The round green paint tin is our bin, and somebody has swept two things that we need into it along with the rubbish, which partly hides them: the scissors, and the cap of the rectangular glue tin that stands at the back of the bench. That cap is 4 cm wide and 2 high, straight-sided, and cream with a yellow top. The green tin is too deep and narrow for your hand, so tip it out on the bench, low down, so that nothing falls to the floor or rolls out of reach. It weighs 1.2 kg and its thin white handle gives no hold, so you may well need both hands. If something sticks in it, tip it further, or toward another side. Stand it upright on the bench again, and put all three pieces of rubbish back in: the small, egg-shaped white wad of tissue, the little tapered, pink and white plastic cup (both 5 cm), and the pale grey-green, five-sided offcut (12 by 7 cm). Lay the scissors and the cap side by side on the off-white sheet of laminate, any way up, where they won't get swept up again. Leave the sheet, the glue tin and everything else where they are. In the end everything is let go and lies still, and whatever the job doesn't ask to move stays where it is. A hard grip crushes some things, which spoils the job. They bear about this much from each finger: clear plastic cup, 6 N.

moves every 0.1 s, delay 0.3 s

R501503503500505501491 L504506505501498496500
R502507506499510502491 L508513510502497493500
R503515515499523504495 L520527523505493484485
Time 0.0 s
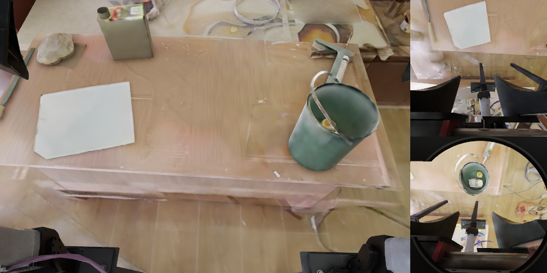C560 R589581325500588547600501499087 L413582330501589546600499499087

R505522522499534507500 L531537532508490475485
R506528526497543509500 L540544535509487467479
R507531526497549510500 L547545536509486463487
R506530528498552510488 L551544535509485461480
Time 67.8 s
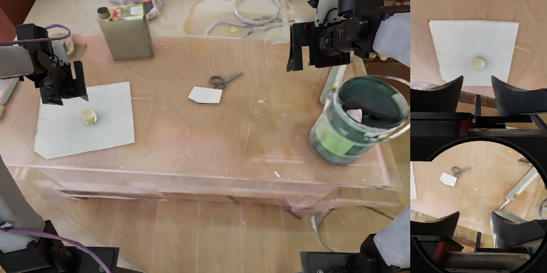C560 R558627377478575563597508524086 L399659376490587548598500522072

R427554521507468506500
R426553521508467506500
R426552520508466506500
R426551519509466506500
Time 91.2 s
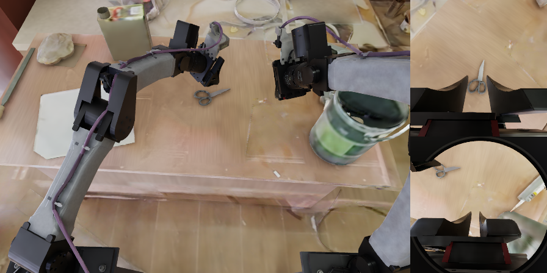C560 R551648372485577562597499524020 L508669406566561544557498418046

L508508496500504499500
L507508496500504500500
L506508496500504500500
L505504497
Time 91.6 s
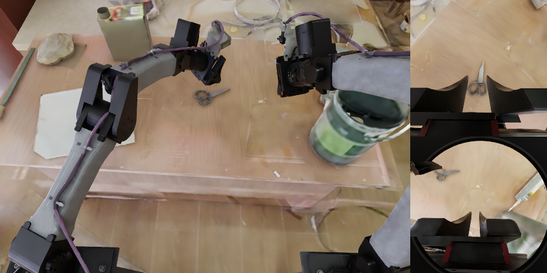C560 R552646372486576563598499522020 L509668407568560543555499416046

L504501498
L502498500
hold
hold
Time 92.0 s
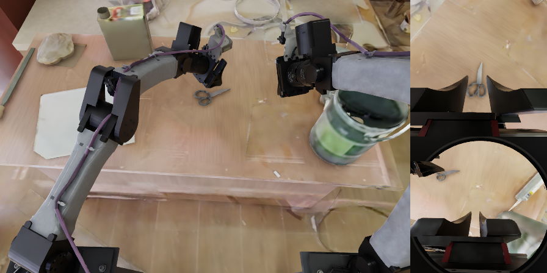C560 R552646372486576563598499522020 L510670406569560541552498414046

hold
hold
L498507499
L497514497500501500500
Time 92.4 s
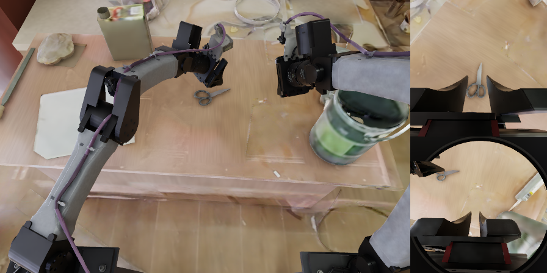C560 R552646372486576563598499522020 L511670406570559540551499414046

L494529494499503500500
L490547489498504501500
L489555487496503502500
L489553486495502502500
L491541491496501502500
L492530495
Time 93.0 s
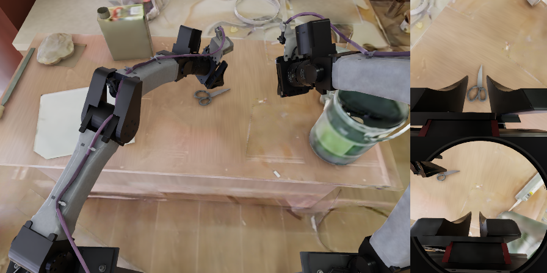C560 R552646372486576563598499522020 L512674406572557540548501412046

L493521498
L494512501
L494509502
L494509501
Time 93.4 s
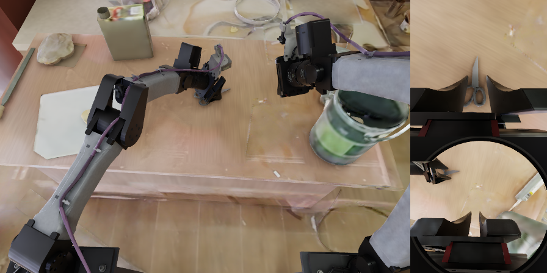C560 R552646372486576564598499522020 L510686403571560536546498411046

L493509501499498500487
L493509501499498500487
L493509500499498500493
L493509500
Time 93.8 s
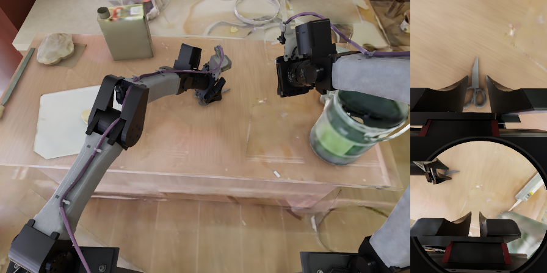C560 R552646372486576564598499522020 L511686403572559537546499411044

L493509499
L492509498497498501500
L493509498497498501466
L493508498498499501466
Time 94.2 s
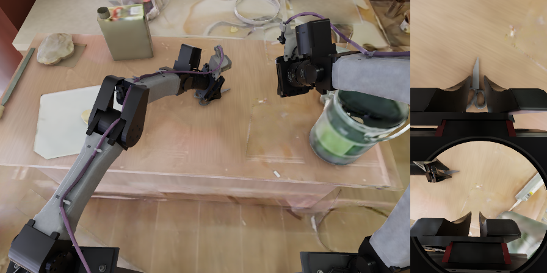C560 R552646372486576564598499522020 L511686403572558537546500411034

L494508498498499502484
L494508498498499502485
L494508498498499502485
L494508498498499502485
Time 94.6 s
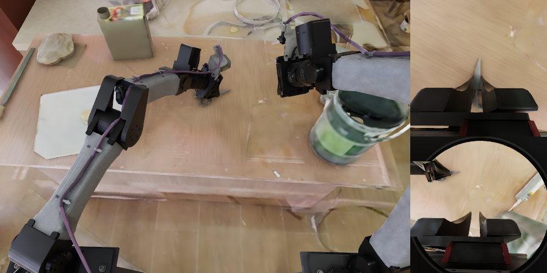C560 R552646372486576564598499522020 L511686404573558537546499411015

L495508498
L495507498
L495507498
L495507499
L496506499
L496506499
L495506499
L496506499
L498490503501499500490
L500474507503500499490
L500449508504499499490
L501423510505499498490
L491415509506495498490
L485406511510491496490
L469411509512484495490
L454421507512479495490
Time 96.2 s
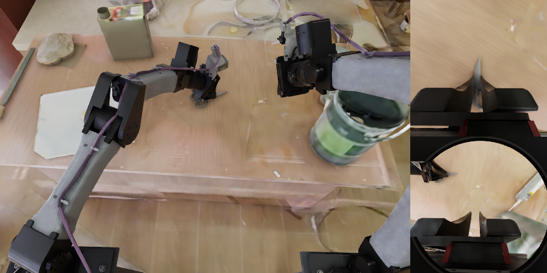C560 R552646372486576564598499522020 L507686401570563534548494413016

L441438501509474496490
L435452498508472497490
L435456497508471497490
L437455497508471497490
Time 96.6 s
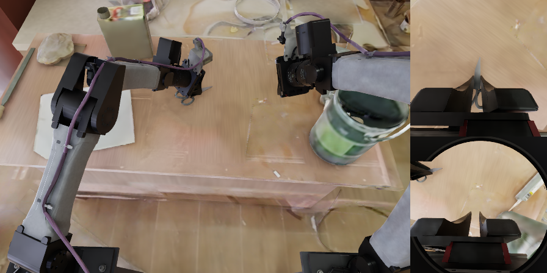C560 R552646372486576564598499522020 L491676398562563547562497422016

L437452500510471497490
L436450503511471497490
L435451504511471498490
L434453503511471498490
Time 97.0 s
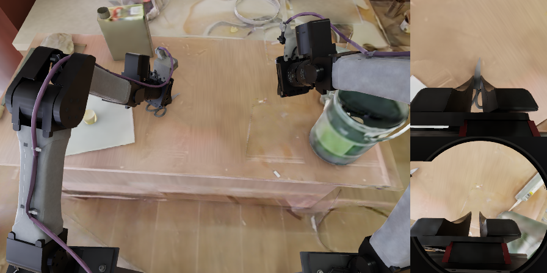C560 R552646372486576564598499522020 L465679390543566561583497445016

L433455503512472499490
L432456504512472500490
L440463506512475500490
L448469509512478500490
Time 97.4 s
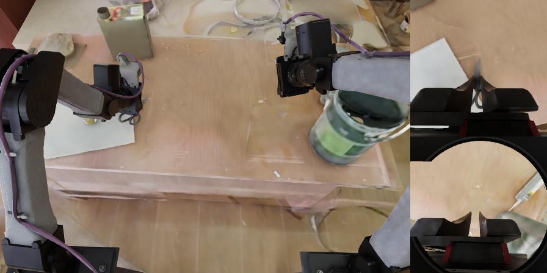C560 R552646372486576564598499522020 L441678384521567571596498474016

L470486514512486500490
L487502517512492500490
L500510516508497500490
L504513509504499500490
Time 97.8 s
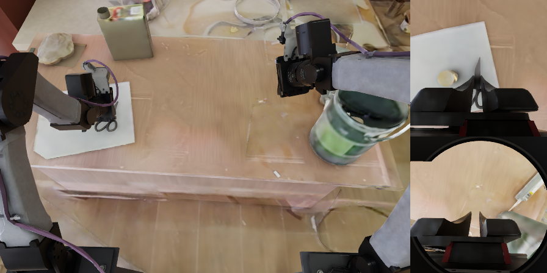C560 R552646372486576564598499522020 L419679380500566575600499500016

L505495516507500500490
L500500500500500500490
L500500500500500500490
hold
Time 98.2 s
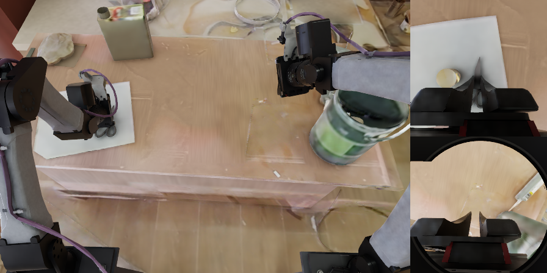C560 R552646372486576564598499522020 L417686379496564577600499506016

hold
L500496502501500500523
L500492505502500500523
L501491506502500500519
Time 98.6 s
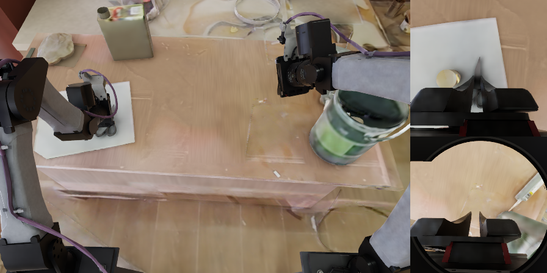C560 R552646372486576564598499522020 L416686380496563578600499506016

L508489507503503500500
L509485507503503500500
L509481506502503500500
L509468505502503500500
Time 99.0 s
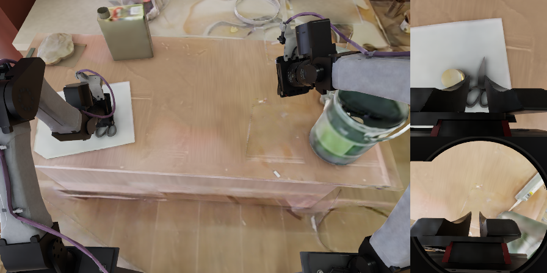C560 R552646372486576564598499522020 L414686380493563577600500509037

L509454506503503500500
L509440507501503500500
L508425513502503500500
L507415520504502500500
L507413527506502500500
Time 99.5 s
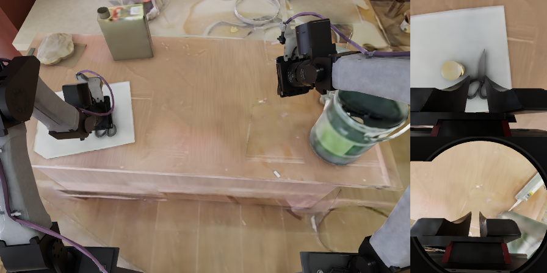C560 R552646372486576564598499522020 L414686374494571570600500509037

L506423533509502501500
L506432534511502501500
L506445533513502501500
L506452532514502501500
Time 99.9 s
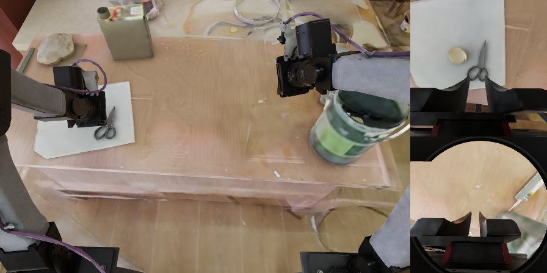C560 R552646372486576564598499522020 L415674367495582557600500509037

L506454533515502501500
L506454533515502501500
L506454533515502501500
L506455533515502501500
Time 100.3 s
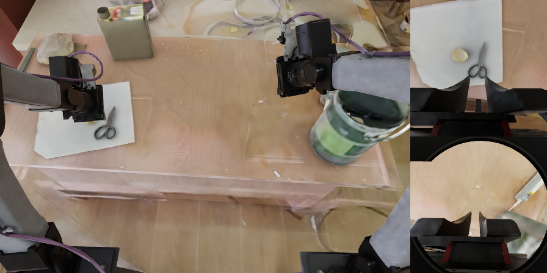C560 R552646372486576564598499522020 L415670367495583555600500509037

L504459529513502501500
L505472519509502500500
L504487509504501500500
L503498502
L502501500
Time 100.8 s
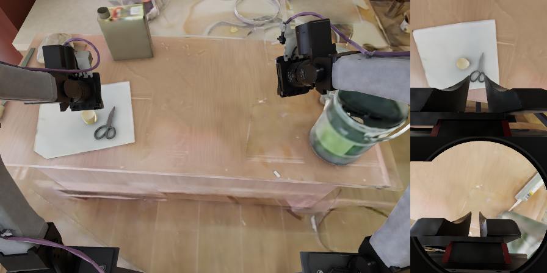C560 R552646372486576564598499522020 L415661374495577564600500508037

hold
hold
hold
R500500500500500500540 L500501500500500500540
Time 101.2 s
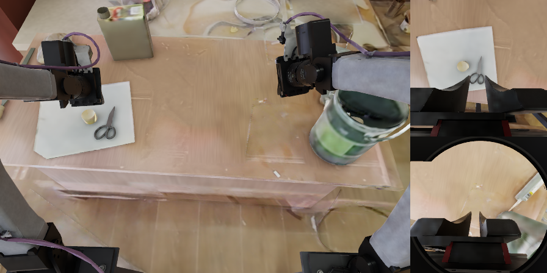C560 R552646372486576564598499522020 L416659376495576565600500507037

R500500500500500500540 L500501500500500500540
R500500500500500499540 L500501500500500500532
R500500500500500500528 L500501500500500500510
R500500500500500500519 L500501500500500500506
R500500500500500500506
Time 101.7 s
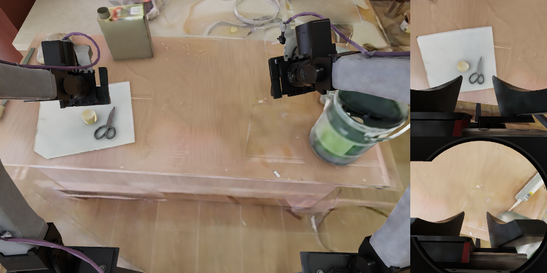C560 R552646372486576564598499522063 L416659376495576565600500507079

hold
hold
hold
hold
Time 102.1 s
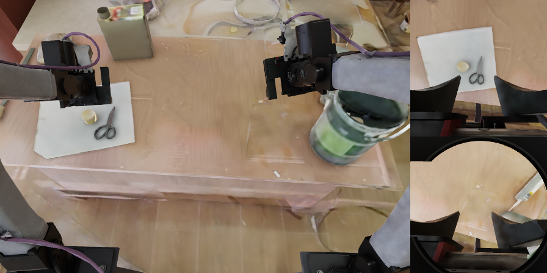C560 R552646372486576564598499522086 L416659376495575566600500507086

hold
hold
hold
hold
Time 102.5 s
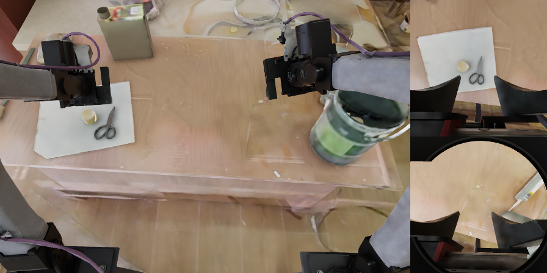C560 R552646372486576564598499522086 L416659376495575566600500507086

hold
hold
hold
hold
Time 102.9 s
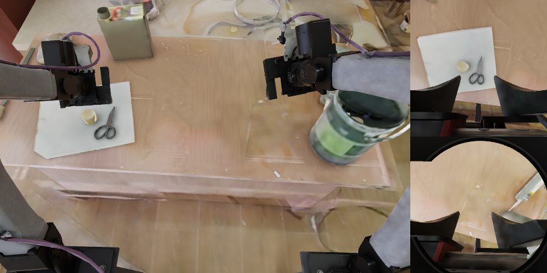C560 R552646372486576564598499522086 L416659376495575566600500507086

hold
hold
hold
hold
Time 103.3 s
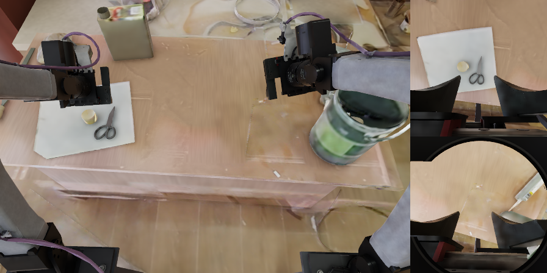C560 R552646372486576564598499522086 L416659376495575566600500507086

done
